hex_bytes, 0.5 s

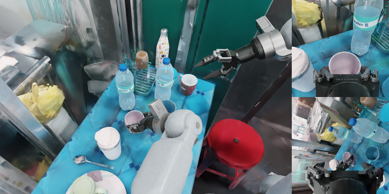R 186 445 468, -84 55 1, 53 80 28, 101. L -47 676 418, -52 69 50, 72 3 69, 80. Camera 780, 0 78 63, 100 0 0

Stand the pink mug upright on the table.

8008008008008008000036E18068FB8008008009FE
